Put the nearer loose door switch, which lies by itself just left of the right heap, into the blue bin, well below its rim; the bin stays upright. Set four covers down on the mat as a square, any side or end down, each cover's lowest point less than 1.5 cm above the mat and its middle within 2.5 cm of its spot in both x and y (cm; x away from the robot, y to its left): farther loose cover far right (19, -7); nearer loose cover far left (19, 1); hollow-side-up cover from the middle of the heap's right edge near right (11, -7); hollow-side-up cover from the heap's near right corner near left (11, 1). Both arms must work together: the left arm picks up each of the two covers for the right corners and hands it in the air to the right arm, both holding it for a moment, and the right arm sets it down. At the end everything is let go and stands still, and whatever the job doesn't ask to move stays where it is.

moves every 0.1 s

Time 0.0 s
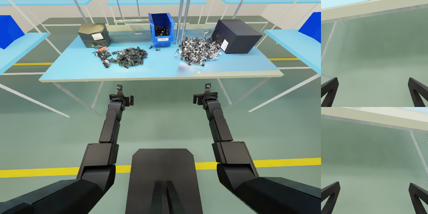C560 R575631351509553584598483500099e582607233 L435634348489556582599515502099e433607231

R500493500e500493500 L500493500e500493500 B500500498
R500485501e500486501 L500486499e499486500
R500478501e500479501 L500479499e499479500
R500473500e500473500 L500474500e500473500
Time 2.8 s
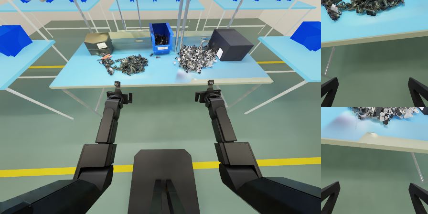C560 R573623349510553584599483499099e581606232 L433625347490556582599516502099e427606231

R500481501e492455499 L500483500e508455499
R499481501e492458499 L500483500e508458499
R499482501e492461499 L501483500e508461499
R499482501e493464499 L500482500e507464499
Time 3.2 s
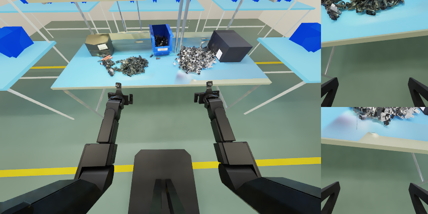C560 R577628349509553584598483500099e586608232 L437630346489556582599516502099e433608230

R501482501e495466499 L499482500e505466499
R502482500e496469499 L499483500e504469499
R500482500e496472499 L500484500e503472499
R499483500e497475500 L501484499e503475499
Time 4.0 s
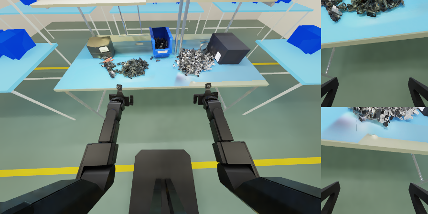C560 R571624352511553584598483498099e576601235 L430626352490556582599516501099e426601235

R500490500e500489500 L500491500e500489499
R500493500 L500494500
R499495501 L501496500
R499496501 L500498500
R500496501 L500498500
R499496501 L500498500
R500496501
R500497501
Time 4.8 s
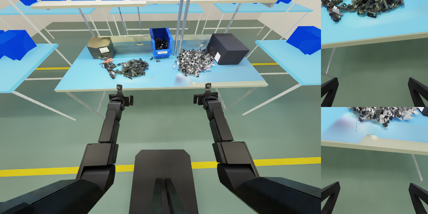C561 R577627350509554584599483500099e584603233 L436629347489557581599516503099e434603230

R500497500 L500498500
R499497500
R500498500 L501498500
hold
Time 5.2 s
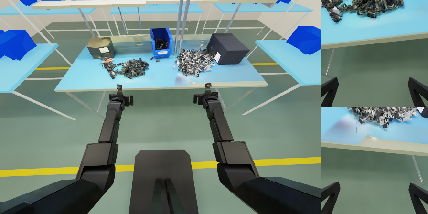C561 R577626350509553584599483500099e584603233 L436629347489557582599516502099e434603231

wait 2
B505498501
B509497502
B514496502
B518495502
B519494503
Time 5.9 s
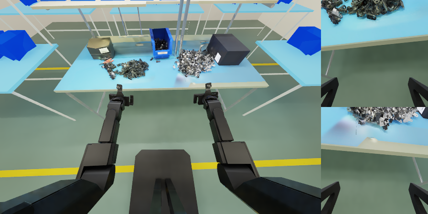C561 R578631348510553584599483499099e585608231 L438634346490556582599516502099e435609229

B520494503
B520494503
B520494503
B520494503
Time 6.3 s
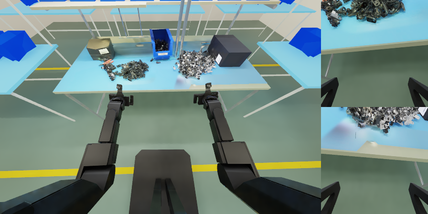C561 R572631349509553584599483500099e580608231 L432634346489556582599516502099e429608229

B520494503
B520494503
B520494503
B520494504
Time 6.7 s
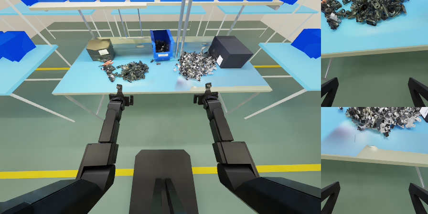C560 R577629350510553584598483499099e583606233 L437631349490556582599516501099e432606232

B520493504
B519493503
B519493503
B519494503
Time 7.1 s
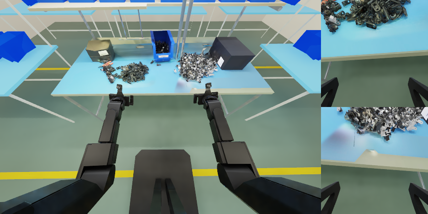C561 R574631352510553584599483499099e581608235 L434633350490556582599516502099e430608233

B520494503
B520494503
B520494503
B520494503
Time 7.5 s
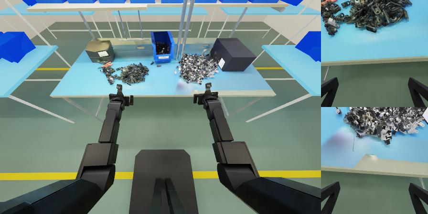C561 R576630351510553584599483500099e583607233 L436632348489556582599516502099e433607231

B520494503
B520494503
B520494503
B520494504
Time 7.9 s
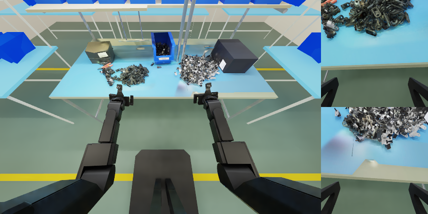C560 R576630353509553584599483500099e584607235 L436633349489556582599516503099e434607232

B519494504
B519493503
B519493503
B520493503
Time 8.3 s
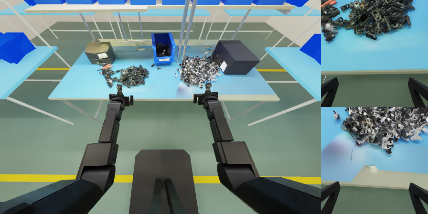C560 R576635352510553584599483499099e582612235 L436638350490556582599516501099e432612234

B520494503
B520494503
B520494503
B520494503
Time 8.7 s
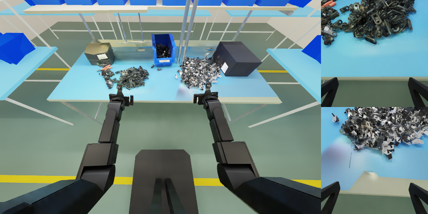C560 R574626351509553584599483500099e581604234 L434629348489556582599516502099e431604231

B520494503
B520494503
B520494504
B519494504
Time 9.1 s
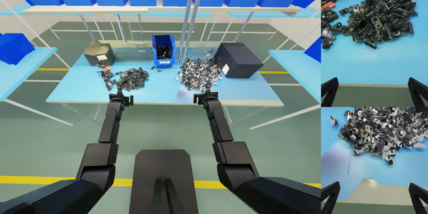C560 R574630351510553584599483499099e581607234 L434632349489556582599516502099e431607232

B519493503
B519493503
B520493503
B520494503
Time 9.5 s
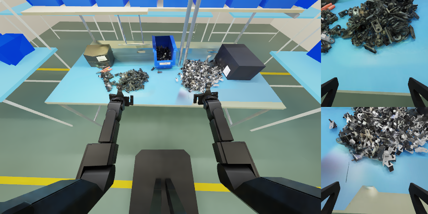C560 R576628352510553584599483500099e583605234 L436630349489556582599516502099e433605232

B520494503
B520494503
B520494503
B520494503
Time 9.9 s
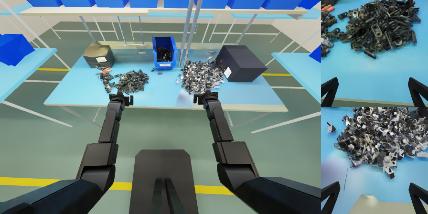C560 R576628353509553584599483500099e584605236 L436631349489556582599516503099e433605232

B520494503
B519494504
B519493504
B519493503
